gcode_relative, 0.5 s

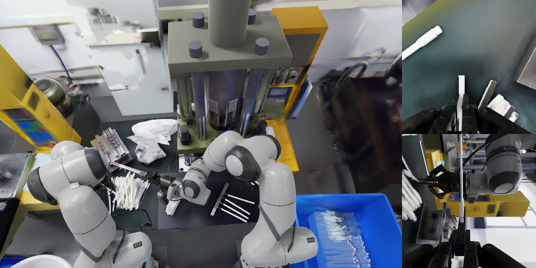R 399 259 192, 42 91 -2, 2 2 100, 16. L 417 517 21, -4 -3 -100, 82 -58 -1, 8. Camera -101 -28 1327, 53 -1 -85, -6 -100 -2

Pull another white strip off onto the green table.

T1 G91 G1 X0.0 Y0.0 Z0.0 A0.0 B0.0 C0.0 S0.0
T2 G91 G1 X0.2 Y0.0 Z18.2 A-0.2 B-0.3 C0.0 S0.0
